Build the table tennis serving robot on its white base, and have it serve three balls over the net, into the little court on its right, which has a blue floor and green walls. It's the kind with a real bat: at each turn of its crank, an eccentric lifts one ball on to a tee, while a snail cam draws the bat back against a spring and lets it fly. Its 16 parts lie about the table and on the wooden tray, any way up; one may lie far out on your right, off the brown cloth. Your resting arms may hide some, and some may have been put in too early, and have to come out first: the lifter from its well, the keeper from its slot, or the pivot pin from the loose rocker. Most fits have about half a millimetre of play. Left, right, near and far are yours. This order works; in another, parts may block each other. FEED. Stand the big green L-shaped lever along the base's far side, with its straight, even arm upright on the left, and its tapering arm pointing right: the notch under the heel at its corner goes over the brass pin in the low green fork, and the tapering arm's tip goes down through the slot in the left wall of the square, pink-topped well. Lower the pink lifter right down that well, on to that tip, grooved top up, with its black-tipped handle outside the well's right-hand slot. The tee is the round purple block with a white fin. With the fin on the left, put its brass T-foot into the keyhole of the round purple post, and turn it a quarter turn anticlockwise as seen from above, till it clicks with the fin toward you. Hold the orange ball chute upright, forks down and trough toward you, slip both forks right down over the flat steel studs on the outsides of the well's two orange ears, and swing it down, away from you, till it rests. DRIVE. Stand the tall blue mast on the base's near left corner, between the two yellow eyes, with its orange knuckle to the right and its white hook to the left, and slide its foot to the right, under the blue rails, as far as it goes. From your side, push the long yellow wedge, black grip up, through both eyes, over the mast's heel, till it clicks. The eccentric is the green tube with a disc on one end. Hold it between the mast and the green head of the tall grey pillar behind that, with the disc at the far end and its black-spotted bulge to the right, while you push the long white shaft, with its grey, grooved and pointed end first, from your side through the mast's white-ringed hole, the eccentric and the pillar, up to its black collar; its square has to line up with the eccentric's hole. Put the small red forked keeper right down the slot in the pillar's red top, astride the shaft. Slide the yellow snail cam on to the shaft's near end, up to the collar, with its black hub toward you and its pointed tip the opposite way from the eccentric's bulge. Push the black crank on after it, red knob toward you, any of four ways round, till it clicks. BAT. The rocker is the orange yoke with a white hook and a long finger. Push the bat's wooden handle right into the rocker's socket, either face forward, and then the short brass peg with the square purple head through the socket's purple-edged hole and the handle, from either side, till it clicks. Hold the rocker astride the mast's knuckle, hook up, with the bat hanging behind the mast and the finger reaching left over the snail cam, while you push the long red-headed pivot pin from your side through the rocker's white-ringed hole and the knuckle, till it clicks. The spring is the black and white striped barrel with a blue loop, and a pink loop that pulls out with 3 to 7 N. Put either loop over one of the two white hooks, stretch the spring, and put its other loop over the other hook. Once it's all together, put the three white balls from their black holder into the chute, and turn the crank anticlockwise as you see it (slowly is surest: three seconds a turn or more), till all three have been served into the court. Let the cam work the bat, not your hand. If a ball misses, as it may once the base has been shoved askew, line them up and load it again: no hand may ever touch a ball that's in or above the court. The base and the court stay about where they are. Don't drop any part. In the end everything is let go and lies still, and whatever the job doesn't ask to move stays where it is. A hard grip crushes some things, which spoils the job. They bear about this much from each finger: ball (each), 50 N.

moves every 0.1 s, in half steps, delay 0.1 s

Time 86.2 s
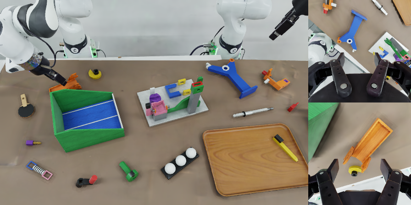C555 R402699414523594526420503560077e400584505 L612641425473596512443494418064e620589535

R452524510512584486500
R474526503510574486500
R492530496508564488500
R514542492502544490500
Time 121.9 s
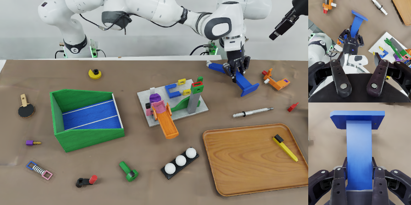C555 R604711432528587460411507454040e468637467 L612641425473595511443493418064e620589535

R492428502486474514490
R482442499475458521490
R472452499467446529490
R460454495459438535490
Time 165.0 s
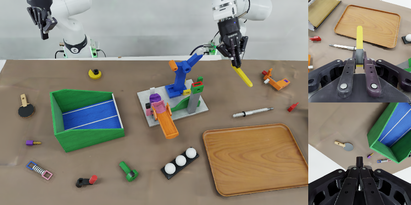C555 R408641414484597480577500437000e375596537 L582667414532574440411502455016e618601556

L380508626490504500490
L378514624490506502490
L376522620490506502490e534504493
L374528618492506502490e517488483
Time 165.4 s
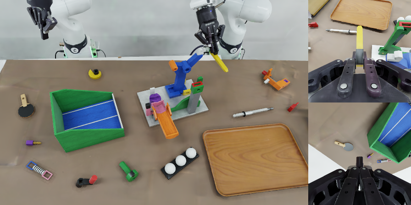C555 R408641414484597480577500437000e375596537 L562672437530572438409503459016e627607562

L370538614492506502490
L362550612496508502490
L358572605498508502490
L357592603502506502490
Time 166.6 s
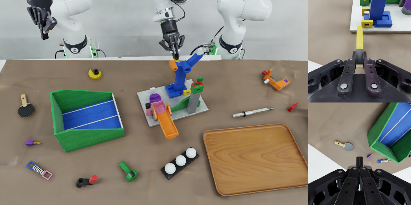C555 R408641414484597480577500437000e375596537 L532712462528569434407504464016e602597552

L469520477500508508490
L466510491500508508490
L462506503500508508490
L458502509500508508490
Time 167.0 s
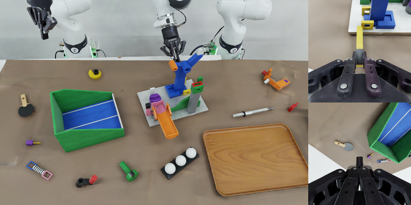C555 R408641414484597480577500437000e375596537 L534714459529570434407504464016e598597550

L458502509500508508490
L458502509500508508490
L464502507500506506490
L474502505
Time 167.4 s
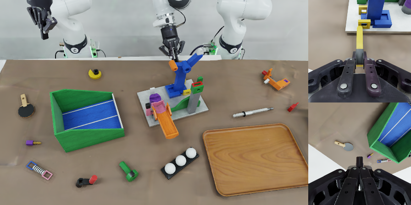C555 R408641414484597480577500437000e375596537 L530714459525570433406501466016e598596549

L484500501
L492500500
hold
hold
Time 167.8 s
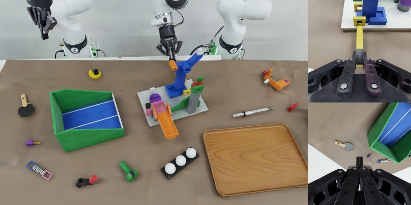C555 R408641414484597480577500437000e375596537 L528714460524571434406501467016e597595547

L502498498
L502498498
L502496498
L502496498
L502496496
L502496496
L502496496
L502496498
L502496498
L502496498
L502496498
L502496498
L502496498
L504496492
L506496486
L508496486
L509496484
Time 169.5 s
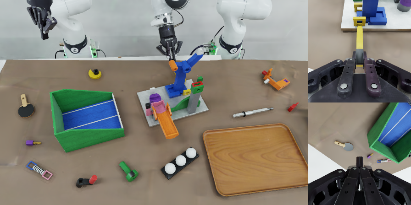C555 R408641414484597480577500437000e375596537 L528714459524571433406501467016e597595547

L509498482
L509498482
L509500482
L507500484
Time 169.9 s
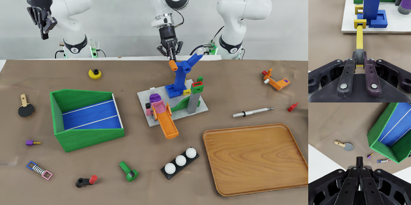C555 R408641414484597480577500437000e375596537 L529714458525570433406501466016e596595547

L507502484
L505502482
L507502480
L505502480
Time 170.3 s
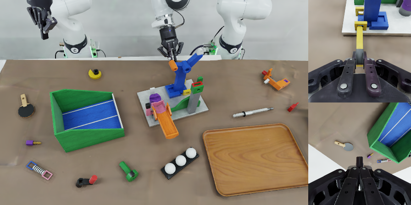C555 R408641414484597480577500437000e375596537 L530714456525570433406501465016e596595546

L505502480
L505502482
L507502482
L507502482
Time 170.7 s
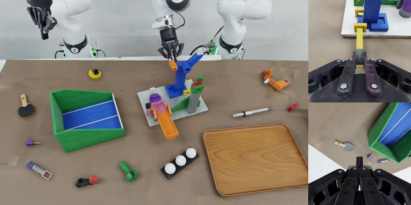C555 R408641414484597480577500437000e375596537 L530714454525570433406500465016e595595546

L509500482
L511500478
L511500476
L511500478
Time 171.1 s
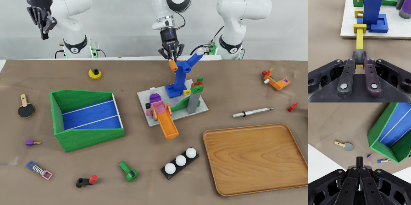C555 R408641414484597480577500437000e375596537 L531714453525570433406500465016e595595546

L511500476
L511500476e498496494
L513500474e498496492
L511502474
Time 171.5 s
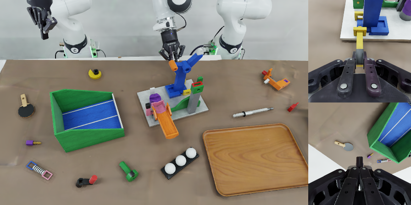C555 R408641414484597480577500437000e375596537 L532713450525570433406500466016e594595545

L511502476
L509504478
L509504476
L509504476
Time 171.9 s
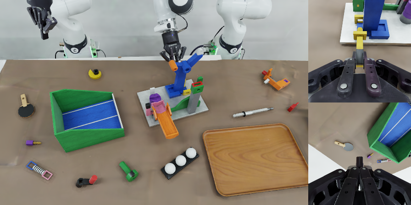C555 R408641414484597480577500437000e375596537 L532713448525569432406500466016e594595545

L509504478
L509504478
L509504478504504500490
L511504476504504500490
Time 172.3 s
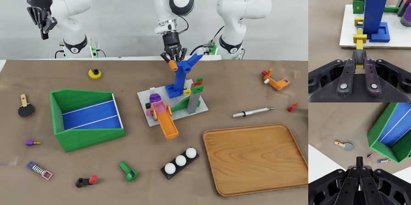C555 R408641414484597480577500437000e375596537 L533713445525569432406500466016e593595544

L511504476504504500490
L511504476
L509504478
L509502480
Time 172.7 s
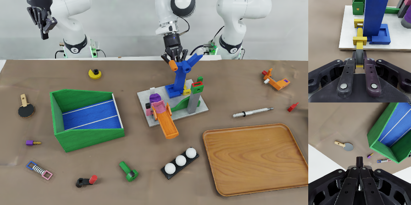C555 R408641414484597480577500437000e375596537 L534713444524570432406500466016e592595544

L509502478
L509502476
L511502472e495492482
L513502468e493492480
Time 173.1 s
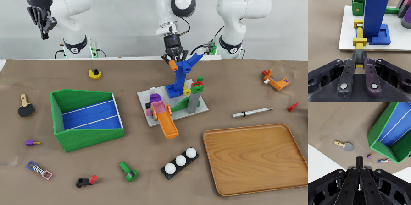C555 R408641414484597480577500437000e375596537 L534714443524569432406500466016e592595544

L513502466
L513500464
L513500462
L513500460
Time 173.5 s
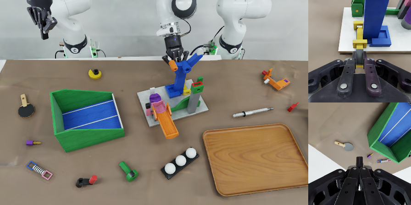C555 R408641414484597480577500437000e375596537 L535714441524569432405500468016e591594543

L515500458
L515498458
L515498458
L515498458
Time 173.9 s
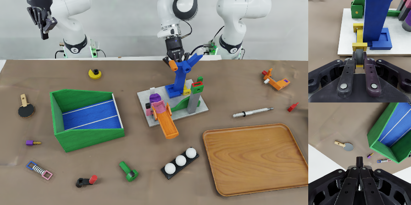C555 R408641414484597480577500437000e375596537 L536714439523569432405500468016e590594542

L515496458
L515496458
L515496458
L515494460
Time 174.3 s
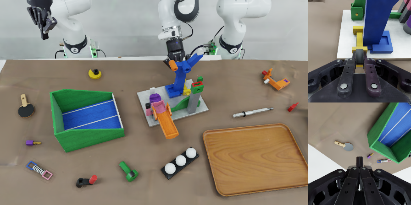C555 R408641414484597480577500437000e375596537 L536714436523570432405500467016e589594541

L500500500500500500490
hold
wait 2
L500500500500500500514
L500500500500500500513
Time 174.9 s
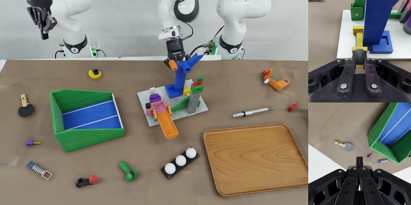C555 R408641414484597480577500437000e375596537 L536714436523570432405500468016e589594541

L500500500500500500513
L500500500500500500505
hold
hold
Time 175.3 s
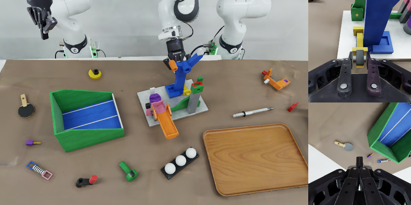C555 R408641414484597480577500437000e375596537 L537714436523569432405500468029e589594541

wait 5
R513510484500500500514 L496490512
R527518469 L491480522
R550530444500502500508 L487460542
R569540420 L482446559
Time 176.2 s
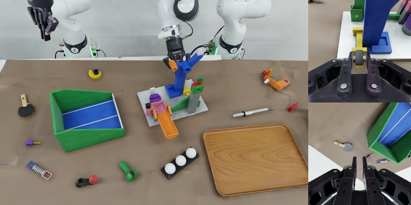C555 R410642413484597479578499437014e376595534 L536712437523569431405499468029e592594542

R592552393502506500500 L502430560506492496500
R606560373504508502506 L522418553510486490500
R621560358506508502512 L565400524516482487500
R629558346506508502512 L598392505522480487500
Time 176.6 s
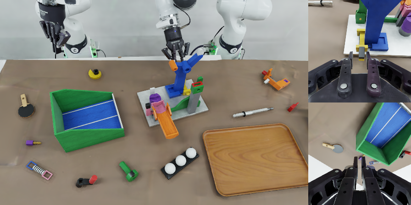C555 R423650400485597478577498436015e382589523 L537700444530569434408504461029e603593545

R633558340506508502513 L624388488528480491500
R633558338504510502507 L639390483532482495500
R633560338504510502513 L643394483536486501500
R633560340504510502506 L643400485538490505500
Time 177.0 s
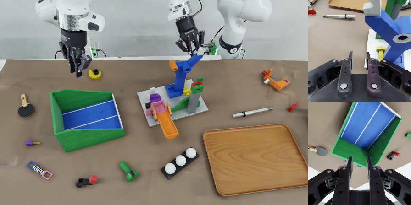C555 R441658381484597480574498433028e396585501 L557681439542574448414514451029e615596550

R631564340504508502512 L641406485540496511500
R631568340502508500506 L637410484539500517500
R631574338502510500511 L633412482539506523500
R629580338502510500500 L631412478539510525500
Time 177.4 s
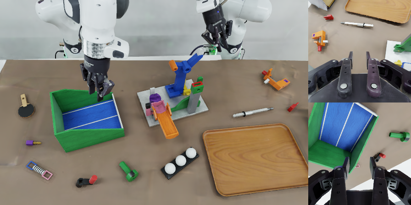C555 R459665363483597480572499431040e412589480 L580665433539584462415517450029e625601555

R625586340504510500500 L627414474535514527500
R621592344504510500500 L621414472531516529500
R607598353504510500500 L607424473525518529500
R599604363504510500500 L593432477521520529500
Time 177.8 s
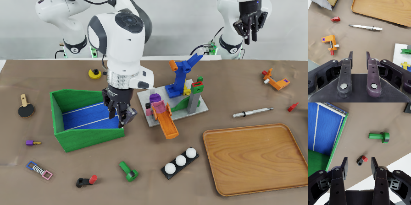C555 R477675343483596480569498428045e426601460 L601650427524593474411511457029e630603556

R578608378504510500500 L571444482517522527500
R564610392504508500500 L554454486515522525500
R541614409504508500500 L522474491511516518500
R523620423504508498500 L496492496510512512500
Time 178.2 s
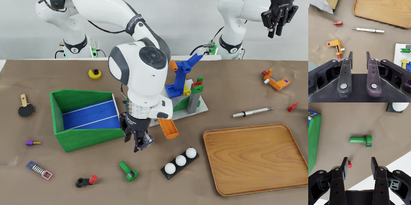C555 R488687330481596481567498426045e436619446 L616641424512596476407503463029e633603555

R504614440504506498500 L476504499510510508500
R490604452504504498500 L470510501510510506500
R487576466 L470510501510510506500
R489550474 L470510501510510506500
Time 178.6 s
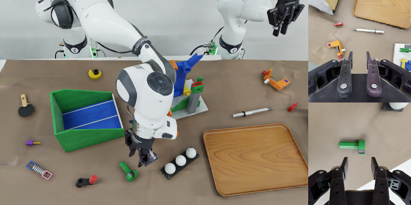C555 R489699325480596482566500425045e439630440 L616640424511597476407501464029e634603554

R493534478 L476508499508508504500
R495530480 L486504498504504502500
R495532482 L492500500
R493534482
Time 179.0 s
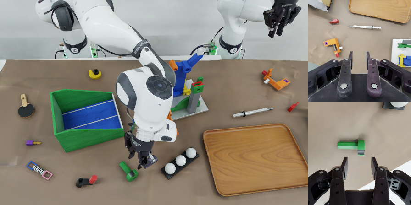C555 R488700324480596482565500424045e439632439 L612641424508598480406501467029e633601553

R495532484
R496524486 L502498504
R502514490 L504500502
R504502496 L504500502
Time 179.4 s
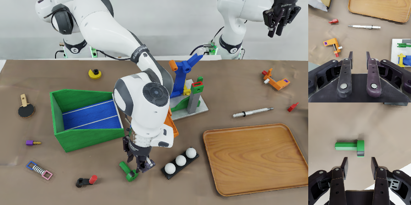C555 R487705322481597483564499423045e439634437 L612641424508598480406501467029e633601552

R504496500 L504500502
R502494504 L504500502
R498496504 L504500502
R496498506 L504500502
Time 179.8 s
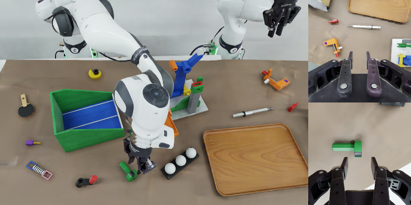C555 R488704321482597483565498424045e439635437 L612641424508598480406501467029e633601552

R496498506 L502500502
R496498506 L502502502
R496498506
R496498506
R496498506
R496498506
R496498506
R496498506 L500504502
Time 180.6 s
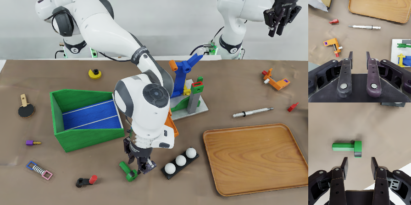C555 R488704322482597483565499424045e439635437 L613641424508598479406500467029e633601553

R496498506
R498498504
R498498504
hold
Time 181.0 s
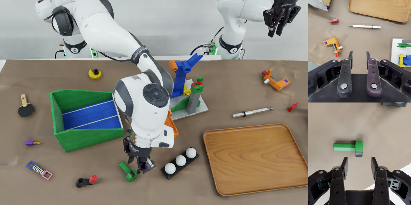C555 R488704322482597483565499424045e439635437 L613641424508598480406500467029e633602553

hold
hold
hold
hold
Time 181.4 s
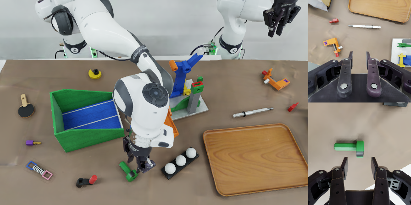C555 R487704322481597484565500424045e439634437 L612641424508598479406500467029e633602553

hold
R500514494
R496528492
R494544490
R493556484
R493556480
R493554478
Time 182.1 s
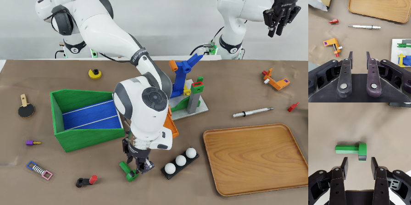C555 R486709323481597485565501424045e439635437 L612641424508598479406500467029e633602553

R497546476494502498500
R499538476494502498500
R503526478494502498500
R503518480494502498500
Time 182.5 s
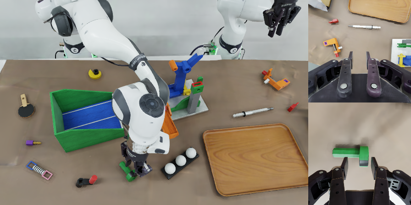C555 R485714322481597485565501424045e438635436 L613641424508598479406500467029e633602553

R505512480494502498500
R505512482
R505510482
R505510482
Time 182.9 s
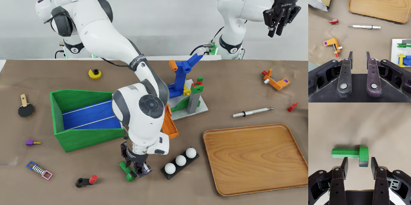C555 R485715322481597484565501424045e438635436 L613641424508598479406500467029e633602553

R503510484
R502510488
R502506490498502500460
R504500494498502500460
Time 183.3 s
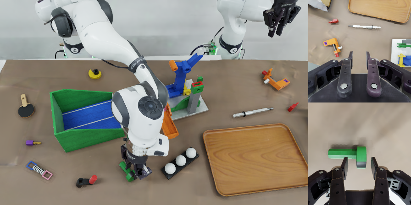C555 R485716321482597483565499424044e438636436 L613641424508598479406500467029e633602553

R504496494498500500460
R502496496498500502472
R500496498500500502482
R500498500500500502482
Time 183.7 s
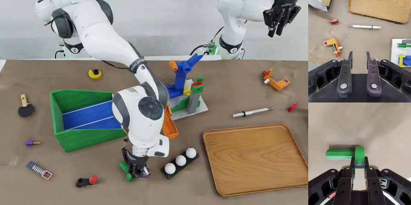C555 R485716320482597483565498424018e438637436 L613641424508598479406500467029e633602553

R498498500500500502482
R498498502
R496498504
R496498504
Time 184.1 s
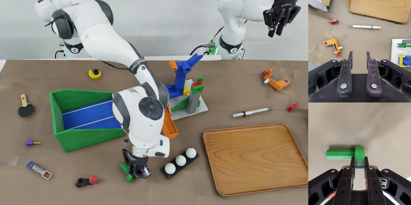C555 R486716320482597482565498424018e439638435 L613641424508598479406500467029e633602553

R496498504
R498498504
hold
hold
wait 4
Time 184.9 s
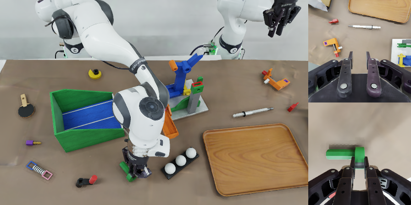C555 R486716320482597483565499424018e439638435 L613641424508598479406500467029e633602553

hold
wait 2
R500478500 L492510486502510496500
R500458500 L487520474504518492500
R500424500 L475536455508532486500
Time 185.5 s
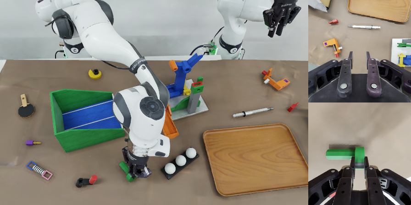C555 R485714320481597483564499424018e439637436 L612642424507597479404501471029e633601552

R502400500502500498490 L468548439513542482500
R509394522513502478490 L459562423517556477500
R521398543523506461490 L453570410521566475500
R537404583536508437490 L451578406525574473505
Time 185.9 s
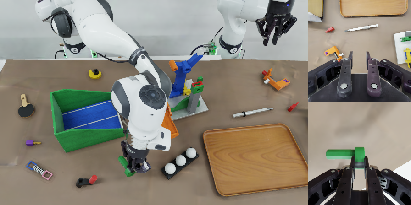C555 R486700322485598485561498421018e436633436 L607650416511598481401511497029e632596543

R544400616545510423490 L453580402529578473505
R549398646547508417490 L455580404529580475507
R552396670547508417490 L459582405531582477500
R554398684545508417490 L463588407531582481500
